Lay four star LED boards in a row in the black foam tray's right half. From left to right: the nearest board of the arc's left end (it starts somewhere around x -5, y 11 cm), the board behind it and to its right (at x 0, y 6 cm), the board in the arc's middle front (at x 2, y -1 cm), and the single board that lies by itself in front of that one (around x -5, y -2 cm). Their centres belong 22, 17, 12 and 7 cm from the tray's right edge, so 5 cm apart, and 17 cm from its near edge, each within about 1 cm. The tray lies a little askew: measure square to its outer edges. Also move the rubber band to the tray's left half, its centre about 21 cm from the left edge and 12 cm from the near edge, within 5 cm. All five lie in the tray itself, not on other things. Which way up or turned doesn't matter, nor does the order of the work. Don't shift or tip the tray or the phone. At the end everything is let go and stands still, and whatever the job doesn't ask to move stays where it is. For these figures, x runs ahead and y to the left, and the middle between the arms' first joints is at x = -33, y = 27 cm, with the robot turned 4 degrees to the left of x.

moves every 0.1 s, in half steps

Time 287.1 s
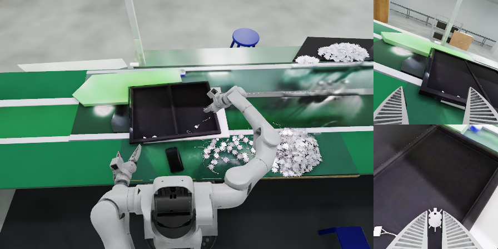C558 R525808467464587534567499574025e583732361 L417786382494540591592468520119e442738222

R502530502
R502526500
R504522500
R504520500
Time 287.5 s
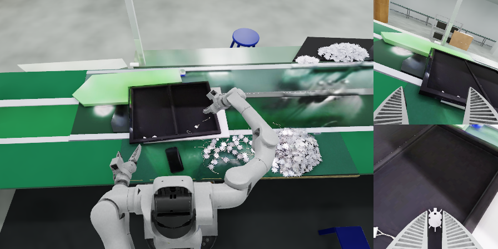C558 R525811467464587534567499574025e582733360 L417786382494540591592468520119e442738222

R504516500
R504518500
R504518500
R504520500
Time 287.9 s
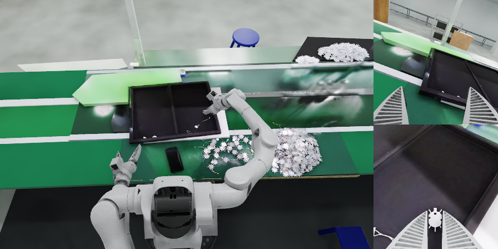C558 R525813467464587534567499574024e582734360 L417786382494540591592468520119e442738222

R504516500
R504512500
R504508500
R506508500
R506508500
